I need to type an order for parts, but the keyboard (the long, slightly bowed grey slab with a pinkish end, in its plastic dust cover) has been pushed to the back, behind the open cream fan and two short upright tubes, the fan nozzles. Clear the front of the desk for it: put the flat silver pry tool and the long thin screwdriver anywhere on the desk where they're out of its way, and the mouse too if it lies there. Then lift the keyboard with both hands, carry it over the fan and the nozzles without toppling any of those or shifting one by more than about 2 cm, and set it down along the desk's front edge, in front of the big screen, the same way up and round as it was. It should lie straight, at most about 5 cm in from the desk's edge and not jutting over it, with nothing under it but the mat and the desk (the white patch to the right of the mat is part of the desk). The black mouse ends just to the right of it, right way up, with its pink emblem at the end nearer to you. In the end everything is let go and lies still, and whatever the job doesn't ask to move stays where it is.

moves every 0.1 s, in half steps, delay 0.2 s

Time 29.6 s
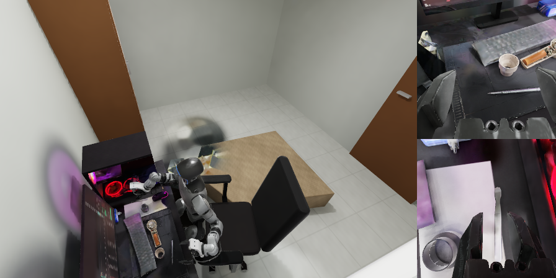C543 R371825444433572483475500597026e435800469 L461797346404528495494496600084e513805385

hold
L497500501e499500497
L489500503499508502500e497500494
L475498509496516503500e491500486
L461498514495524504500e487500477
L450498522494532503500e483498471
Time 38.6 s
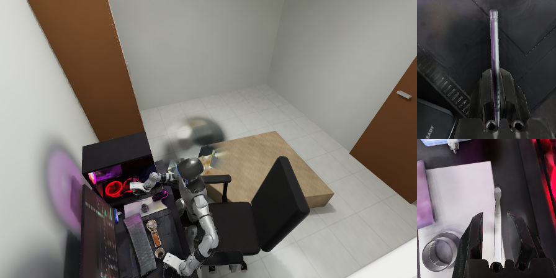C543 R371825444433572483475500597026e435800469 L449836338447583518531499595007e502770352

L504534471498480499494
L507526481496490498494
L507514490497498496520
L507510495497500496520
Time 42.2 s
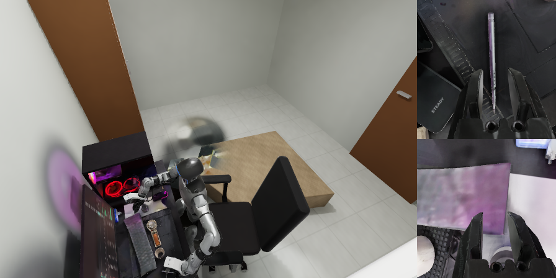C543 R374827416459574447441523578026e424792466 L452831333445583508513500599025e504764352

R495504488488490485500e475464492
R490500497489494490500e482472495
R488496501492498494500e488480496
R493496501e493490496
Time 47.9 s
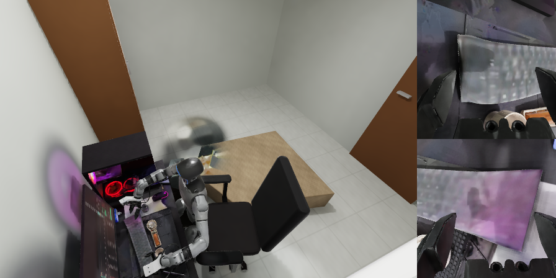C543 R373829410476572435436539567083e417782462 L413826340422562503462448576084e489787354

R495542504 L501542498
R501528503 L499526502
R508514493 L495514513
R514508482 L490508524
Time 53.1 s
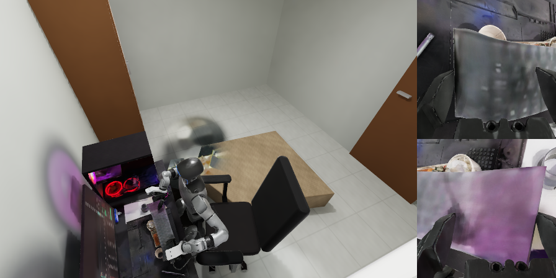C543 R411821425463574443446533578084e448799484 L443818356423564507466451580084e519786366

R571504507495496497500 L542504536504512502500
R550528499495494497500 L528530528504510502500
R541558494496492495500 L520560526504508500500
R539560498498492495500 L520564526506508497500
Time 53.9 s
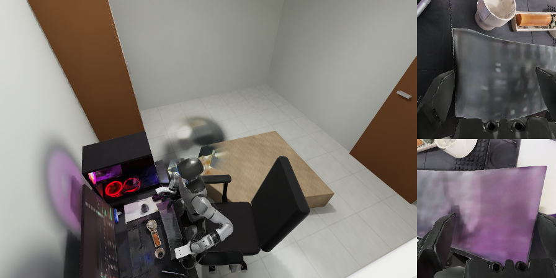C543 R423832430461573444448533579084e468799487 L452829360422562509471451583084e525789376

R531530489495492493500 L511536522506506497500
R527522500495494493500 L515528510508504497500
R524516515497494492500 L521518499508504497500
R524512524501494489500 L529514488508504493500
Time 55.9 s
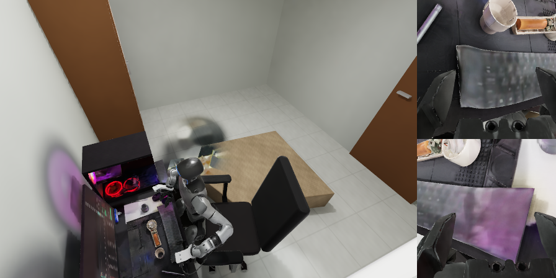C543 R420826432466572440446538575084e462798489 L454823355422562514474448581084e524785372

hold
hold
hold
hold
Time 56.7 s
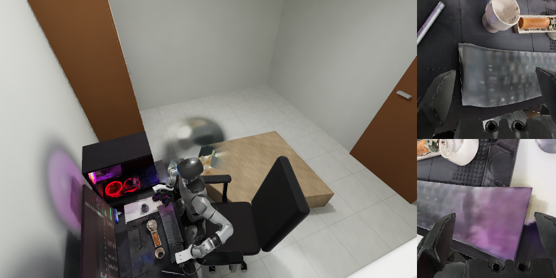C543 R420826432466572440446537576084e462798490 L454824355423562513473449581084e524785372

hold
hold
hold
hold
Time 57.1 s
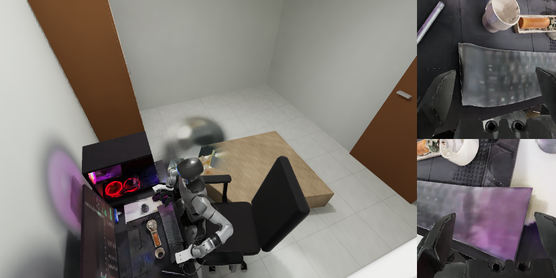C543 R420826432466572440446537576084e462798490 L454824355423562514473448581084e524785372

hold
hold
hold
hold
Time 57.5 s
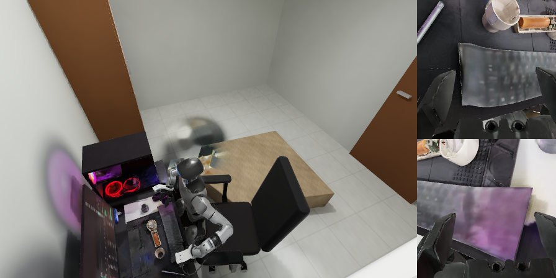C543 R420826432466572440446537576084e462798490 L454824355423562514473448581084e524785372

done
